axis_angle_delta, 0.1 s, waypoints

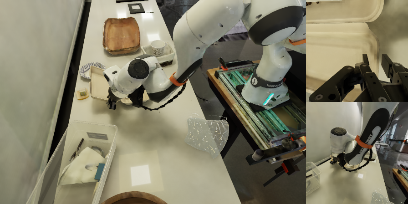R 709 -131 75, 38 -45 -81, 28 89 -36, 28. Camera 651 474 716, -17 -64 -75, -97 25 0

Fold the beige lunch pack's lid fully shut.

position: -0.1 0.1 -0.1; rotation: 0.95 0.30 0.10 0.4; gripper: 2.8
